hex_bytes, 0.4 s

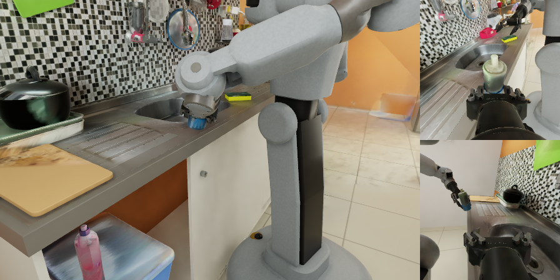R 55 170 1065, -73 32 -60, -67 -15 73, 88. L -35 235 764, -9 51 86, 97 23 -4, 56. Camera 304, 0 37 93, 100 0 0

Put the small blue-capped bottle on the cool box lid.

75384271476C7B489516A61A8756918EB7C76D1DB3
